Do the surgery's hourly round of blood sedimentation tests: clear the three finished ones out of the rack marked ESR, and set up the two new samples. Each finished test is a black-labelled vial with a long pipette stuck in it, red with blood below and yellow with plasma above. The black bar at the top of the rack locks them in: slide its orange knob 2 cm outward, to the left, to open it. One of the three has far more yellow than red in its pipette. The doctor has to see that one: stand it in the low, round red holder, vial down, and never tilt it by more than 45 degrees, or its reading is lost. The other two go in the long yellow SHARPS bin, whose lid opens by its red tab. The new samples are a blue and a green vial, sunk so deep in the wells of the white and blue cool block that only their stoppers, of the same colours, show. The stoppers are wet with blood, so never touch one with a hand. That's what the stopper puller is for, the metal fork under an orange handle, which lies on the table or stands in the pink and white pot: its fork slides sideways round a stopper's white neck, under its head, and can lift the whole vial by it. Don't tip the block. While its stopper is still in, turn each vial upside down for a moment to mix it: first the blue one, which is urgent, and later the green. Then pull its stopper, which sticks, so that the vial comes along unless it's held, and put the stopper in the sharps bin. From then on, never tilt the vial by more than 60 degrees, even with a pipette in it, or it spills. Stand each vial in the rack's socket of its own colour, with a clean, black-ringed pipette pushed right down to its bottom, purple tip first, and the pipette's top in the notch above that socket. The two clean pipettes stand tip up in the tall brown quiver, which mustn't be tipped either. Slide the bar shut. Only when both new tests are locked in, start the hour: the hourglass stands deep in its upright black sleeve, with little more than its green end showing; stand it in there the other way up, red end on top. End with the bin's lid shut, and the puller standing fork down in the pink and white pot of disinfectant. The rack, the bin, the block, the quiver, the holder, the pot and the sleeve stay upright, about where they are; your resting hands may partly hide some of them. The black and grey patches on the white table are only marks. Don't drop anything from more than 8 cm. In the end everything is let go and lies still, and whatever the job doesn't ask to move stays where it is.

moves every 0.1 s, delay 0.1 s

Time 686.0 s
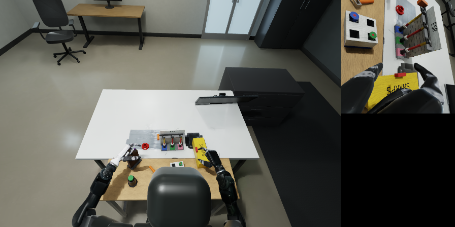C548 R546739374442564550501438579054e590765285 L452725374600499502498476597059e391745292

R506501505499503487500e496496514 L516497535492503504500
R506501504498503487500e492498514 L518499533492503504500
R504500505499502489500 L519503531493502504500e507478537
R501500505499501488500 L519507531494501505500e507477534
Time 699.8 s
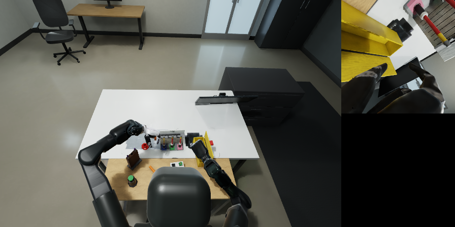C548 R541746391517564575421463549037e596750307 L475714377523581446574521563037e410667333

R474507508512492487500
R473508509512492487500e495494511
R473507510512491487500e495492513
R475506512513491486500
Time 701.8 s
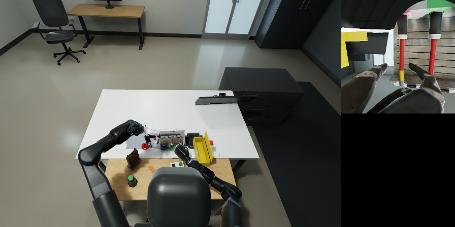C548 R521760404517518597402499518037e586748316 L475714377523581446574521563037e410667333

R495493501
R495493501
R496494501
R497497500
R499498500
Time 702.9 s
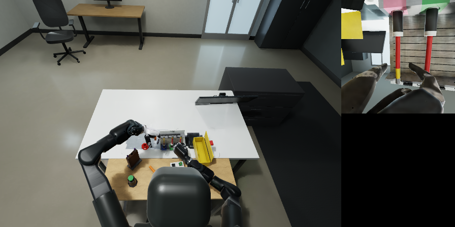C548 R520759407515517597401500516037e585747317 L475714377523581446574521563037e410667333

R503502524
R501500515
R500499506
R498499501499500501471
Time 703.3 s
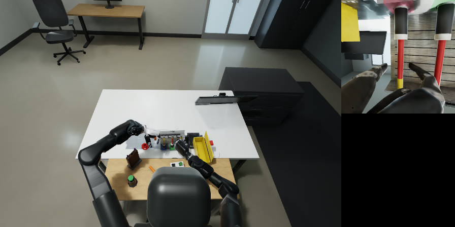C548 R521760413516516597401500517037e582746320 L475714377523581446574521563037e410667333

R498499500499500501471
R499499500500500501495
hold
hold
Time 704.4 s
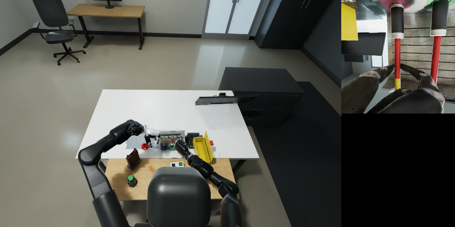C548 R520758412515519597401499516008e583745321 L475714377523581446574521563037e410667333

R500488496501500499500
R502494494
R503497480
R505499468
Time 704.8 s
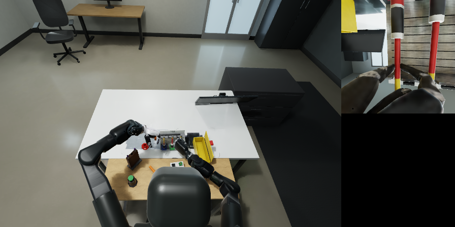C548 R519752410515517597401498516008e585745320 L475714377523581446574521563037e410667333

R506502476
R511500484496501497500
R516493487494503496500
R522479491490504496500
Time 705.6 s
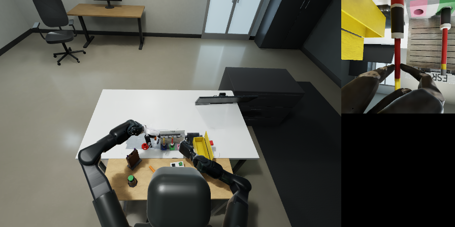C548 R531748397525546585403511522008e597730323 L475714377523581446574521563037e410667333

R535477506486507493500
R535482507486507493500e514448512
R535487507486508493500e513446511
R539491508487508492500
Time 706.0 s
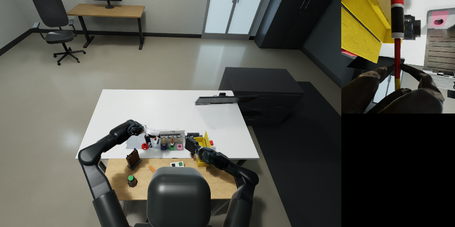C548 R542745396533565568406522525008e601715327 L475714377523581446574521563037e410667333

R538496508486508492500
R531511506488506493500e504466504
R525521507492505494500e500480503
R515515504495503497500
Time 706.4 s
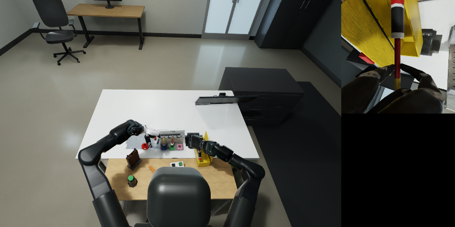C548 R553750397543573553410534527008e603704329 L475714377523581446574521563037e410667333

R509521502
R503529501
R503525499e500499500
R502533495e498499501
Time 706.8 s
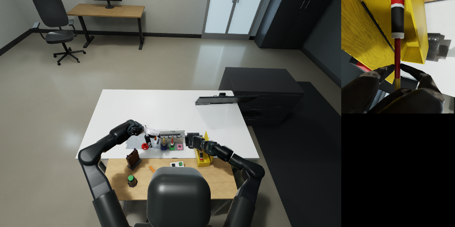C548 R555759398545574550411534529008e603704329 L475714377523581446574521563037e410667333

R503534498
R502520501
R500511498
R500504499500500499521
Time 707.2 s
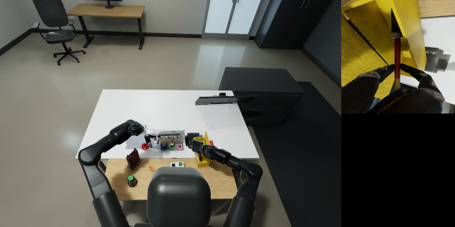C548 R555766397545573551411535529008e602705329 L475714377523581446574521563037e410667333

R501501500500500500521
R501501500500499500509
R502502500
R502501500
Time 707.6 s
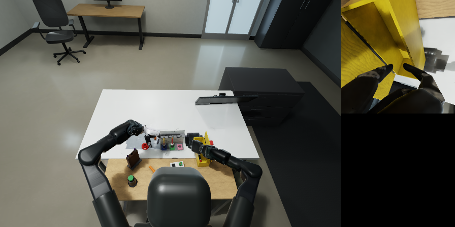C548 R555766398545573551411535529018e602706329 L475714377523581446574521563037e410667333

R502501499e500496501
hold
hold
R497477501
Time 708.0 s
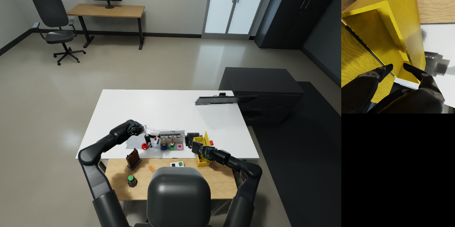C548 R555768397546573550411536528018e602704330 L475714377523581446574521563037e410667333

R496457501502500500500
R483450506510498501514
R470457507516496503514e496477505
R462475503516494504508e492490506
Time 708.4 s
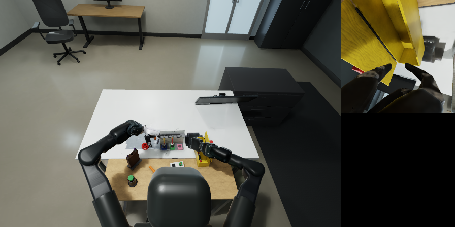C548 R549752399542569559410529531028e602700330 L475714377523581446574521563037e410667333

R462487500515493503500
R468496498510494503500
R467504496510494503500
R464505499513495504500
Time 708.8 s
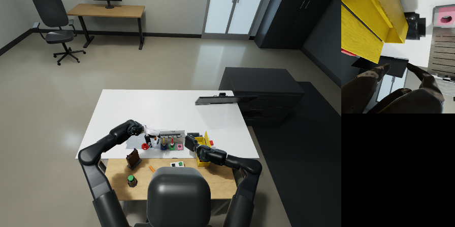C548 R537746402535556575406520529029e598700332 L475714377523581446574521563037e410667333

R469509495508496503500
R468514495508495503500
R465513500513495503500
R471515497509496503500
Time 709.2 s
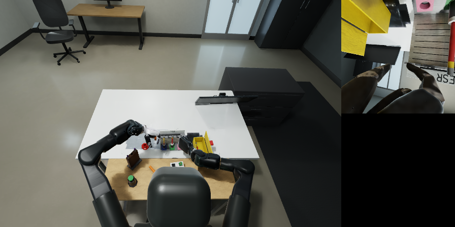C548 R525746403528541587404511526029e593709334 L475714377523581446574521563037e410667333

R469521494507496503500e482540497
R469519498510495503500e481545493
R470524496507496504500
R480521494502497503500
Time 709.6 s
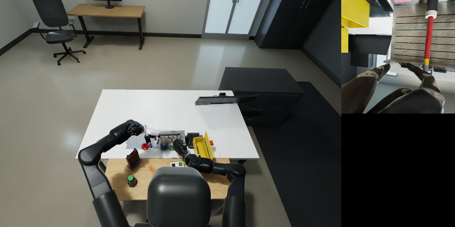C548 R515750404522529593403505522029e587720334 L475714377523581446574521563037e410667333

R483516495503498502500
R484512498505498502500e488528491
R483512498504497502500e488530489
R486516495501498502500
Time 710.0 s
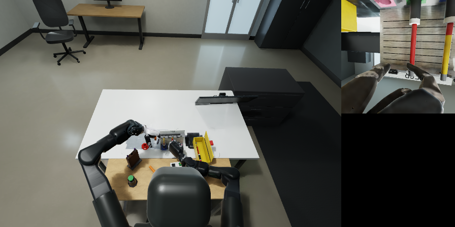C548 R509753404519522596402502519029e582728332 L475714377523581446574521563037e410667333

R489514496501498501500
R489509497502498501500
R490506498503499501500e492519491
R490506498503498501500e491521489
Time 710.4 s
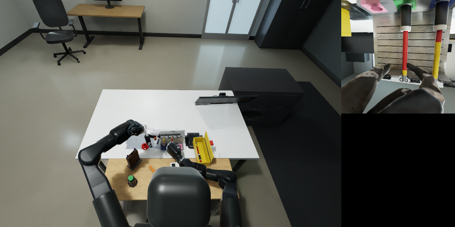C548 R506756404518518597402501518029e579735330 L475714377523581446574521563037e410667333

R491510497
R493510497500499501500
R495504498
R496502498e498507496
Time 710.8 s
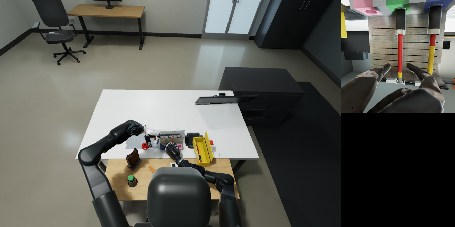C548 R504758404516517597401499517029e577739328 L475714377523581446574521563037e410667333

R497500498e499505497
R498502498
R498502498
R498501498
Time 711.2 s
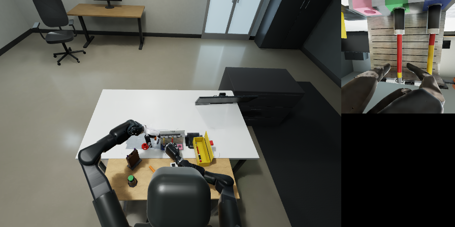C548 R504758404516517597401499517029e576740327 L475714377523581446574521563037e410667333

R498501498
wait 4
R501500509
R502501517
R504502523
R503498525
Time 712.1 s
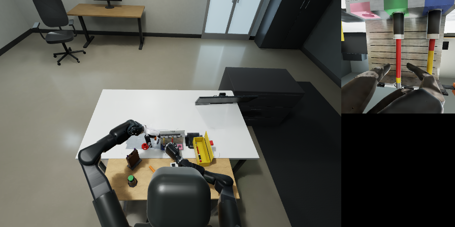C548 R505760408515518597401499516029e575740327 L475714377523581446574521563037e410667333

R501497516e492503500
R500496507e495505498
R499499501500500501474
R500502499500500500474
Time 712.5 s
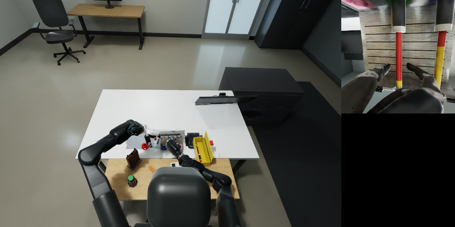C548 R505758413516517597401498516017e573740328 L475714377523581446574521563037e410667333

R500502499500500499491
hold
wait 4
R501493500
R502486501499501500500
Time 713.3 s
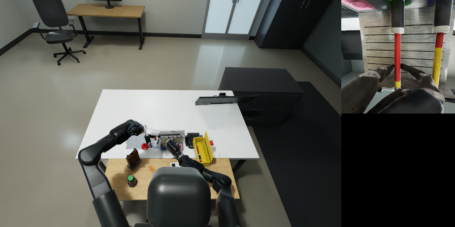C548 R505758413516516597401499516009e573740328 L475714377523581446574521563037e410667333

R502482501
R501481500
R501486497
R502491495
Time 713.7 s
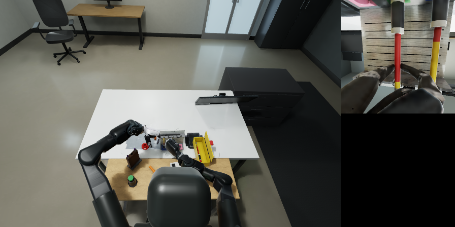C548 R504755411516518597401500516009e575739328 L475714377523581446574521563037e410667333

R503495481
R505496470
R505498477
R514495480497502498500
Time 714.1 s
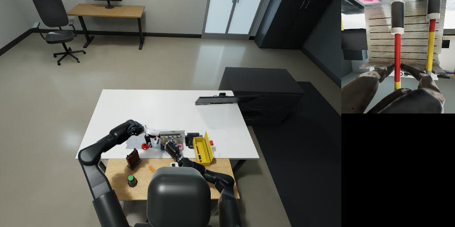C548 R503753402514518597401498515009e578739327 L475714377523581446574521563036e410667333

R523488478494506497500
R521484480496505498500e517496496
R523480484495505498500e516491500
R529482484492508497500
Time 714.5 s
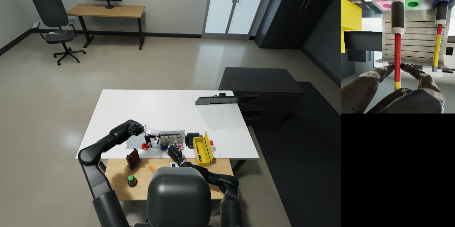C548 R511750394522527594403505522009e584738326 L475714377523581446574521563036e410667333

R530479486493508496500
R531476490493508496500e516468512
R534477493491510495500e517461515
R529477499495508496500
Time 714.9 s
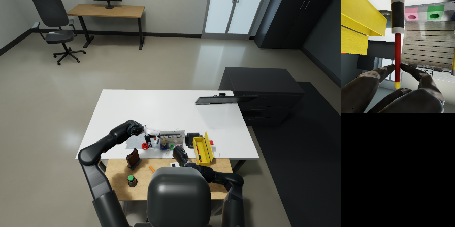C548 R523747387536541584407516532009e589731328 L475714377523581446574521563036e410667333

R529478501495508496500
R535485500491510494500e514460510
R528485503495508496500e513461509
R530482510496509495500
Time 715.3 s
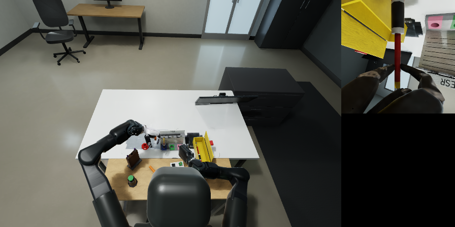C548 R533744385546548575411525539009e593720331 L475714377523581446574521563036e410667333

R535488510491511494500
R529489510494509496500
R530490514494509496500e510462503
R534495515491510495500e509457503
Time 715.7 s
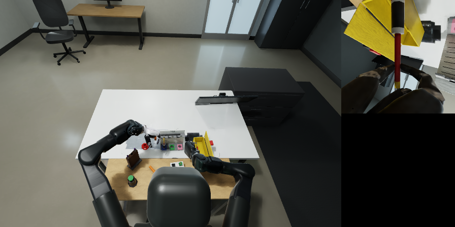C548 R543744386556555562417537543009e596709332 L475714377523581446574521563036e410667333

R531489518495509495500
R528490522496508496500
R527499522493508496500
R528502522492509496500e496473504
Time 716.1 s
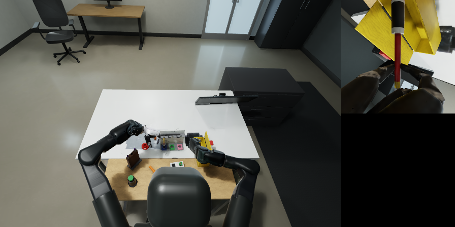C548 R554744392566557549425548546009e597699333 L475714377523581446574521563036e410667333

R523511519494508497500e494477505
R521515520497507496500
R512510513498504498500
R504520505
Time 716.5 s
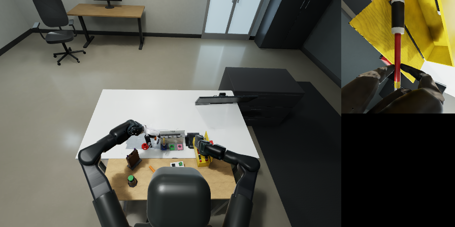C548 R564750398574557537433555549009e596696334 L475714377523581446574521563036e410667333

R498531501e494508502
R499527499e495504502
R501526499
R500530501
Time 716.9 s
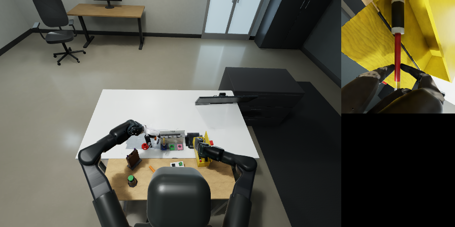C548 R564760397573557538432556548009e594698335 L475714377523581446574521563036e410667333

R498522501
R499513497
R499503500500501501520
R498500500500501501520
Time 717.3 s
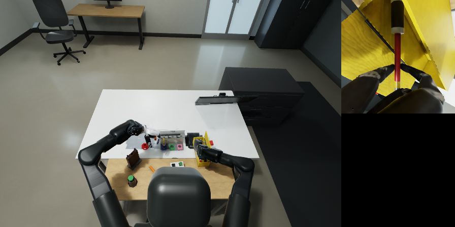C548 R563764398573557538432555548011e593701335 L475714377523581446574521563036e410667333

R498500500500501501510
hold
hold
hold
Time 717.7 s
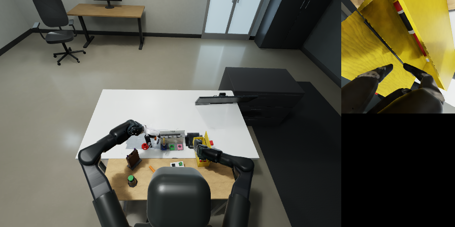C548 R563765398573557538432554549018e593701335 L475714377523581446574521563036e410667333

hold
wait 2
R499481500501499500500
R498462500
R491461503505495503500
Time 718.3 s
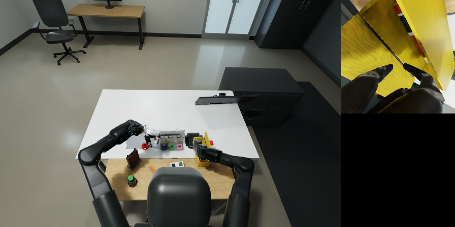C548 R561762396572559537430555546018e594700335 L475714377523581446574521563036e410667333

R487466508509493506500
R481485504510490507514
R477498500510488508514
R474506497509487509508
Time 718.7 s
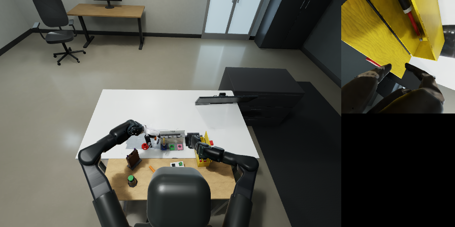C548 R553752400561558555420542544028e596697334 L475714377523581446574521563036e410667333

R474508497509487509500
R472507497509487509500
R471508496508487509500
R470509497509487509500
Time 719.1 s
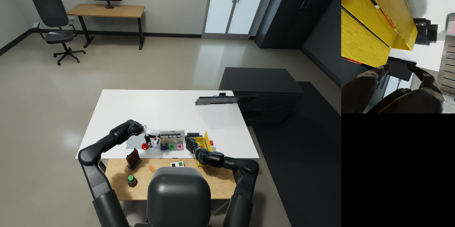C548 R541753400542554573409526533029e598703332 L475714377523581446574521563036e410667333

R469509499509487508500
R467511498509487508500
R465510498509487507500
R464511497508487507500
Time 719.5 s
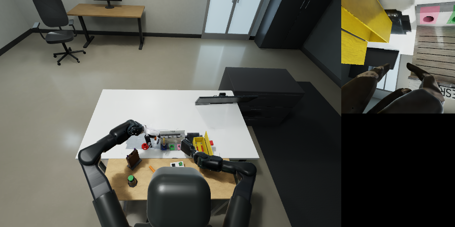C548 R528754402521545587402511518029e597711331 L475714377523581446574521563036e410667333

R462511497508486507500e488534496
R476510498505491504500e492529494
R477513497504493504500
R469510498507489504500
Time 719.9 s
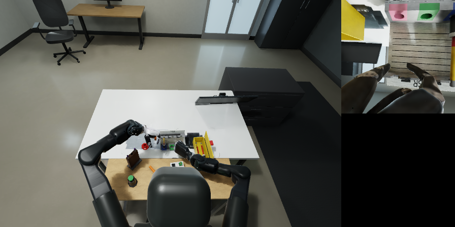C548 R517756402506536593400504504029e593720331 L475714377523581446574521563036e410667333

R473507498505491503500
R471507499505491503500e483524497
R469506500507490503500e480526496
R470510499504491503500
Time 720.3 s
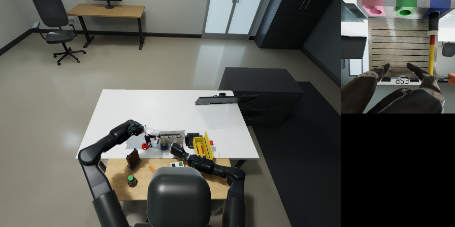C548 R506756404491526596400500490029e587726331 L475714377523581446574521563036e410667333

R474509498503492502500
R478505499504494501500e484516497
R482503499504495501500e486516495
R485505498501496502500
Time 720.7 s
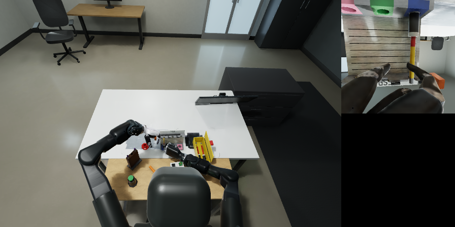C548 R497758404481520596402499481029e581732331 L475714377523581446574521563036e410667333

R489505498501497501500
R491502499502497500500
R491501499502497500500
R491501500502497500500e491512495
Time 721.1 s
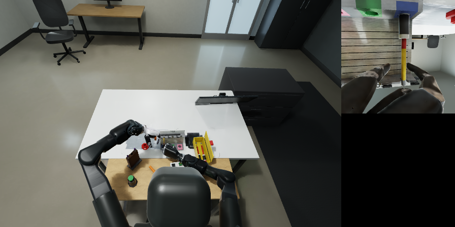C548 R494760404478519596403499478029e577735330 L475714377523581446574521563036e410667333

R491501500502497500500e491513494
R494503499
R497504498
R498502498
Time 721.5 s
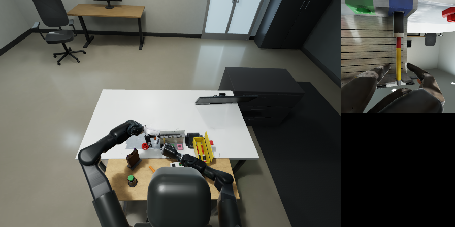C548 R491760404476517596403499476029e575737329 L475714377523581446574521563036e410667333

hold
hold
hold
hold
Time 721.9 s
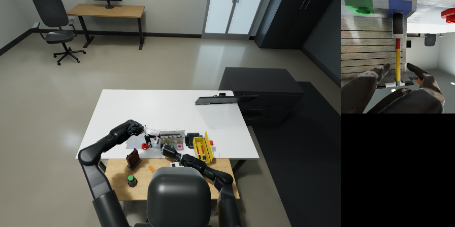C548 R491760404475517595403499475029e574737330 L475714377523581446574521563036e411667333

hold
R497501507 L513493500
R495501515 L527487500
R495500514 L526487499
R493497515 L527499498
R493499517 L529513499
